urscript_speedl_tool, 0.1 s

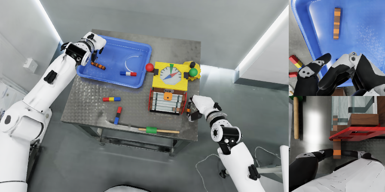R 182 758 267, -42 91 6, 13 -1 99, 13, tips -5 120 209, -5 150 202, -15 117 145, -33 120 143, -51 125 142. L -209 692 508, 21 97 -9, 39 0 92, 19, tips 86 104 176, 87 155 180, 74 120 126, 90 120 117, 107 125 111. Camera 799, 0 91 41, 100 0 0

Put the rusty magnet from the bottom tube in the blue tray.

speedl(in_tool([-0.010, -0.001, -0.005, 0.00, 0.00, 0.00]), a=5) # right
rq_move(255) # right
set_thumb([0.000, 0.000, 0.000]) # right
set_index([0.000, 0.000, 0.000]) # right
set_middle([0.000, 0.000, 0.000]) # right
set_ring([0.000, 0.000, 0.000]) # right
set_little([0.000, 0.000, 0.000]) # right
speedl(in_tool([0.000, 0.000, 0.000, 0.00, 0.00, 0.00]), a=5) # left
rq_move(191) # left
set_thumb([0.000, 0.000, 0.000]) # left
set_index([0.000, 0.000, 0.000]) # left
set_middle([0.000, 0.000, 0.000]) # left
set_ring([0.000, 0.000, 0.000]) # left
set_little([0.000, 0.000, 0.000]) # left
